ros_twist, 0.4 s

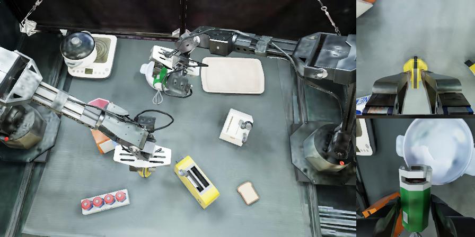R 181 53 116, -6 49 -87, -3 -87 -49, 38. L -97 76 41, -2 1 -100, 2 -100 -1, 14. Camera -305 -25 877, 41 1 -91, 7 -100 2

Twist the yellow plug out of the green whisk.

right_twist: {linear: {x: 0.001, y: 0.000, z: 0.001}, angular: {x: 0.00, y: 0.14, z: 0.02}}
right_gripper: {position: 0.000}
left_twist: {linear: {x: -0.003, y: -0.003, z: 0.035}, angular: {x: -0.02, y: 0.00, z: 0.01}}
left_gripper: {position: 0.030}
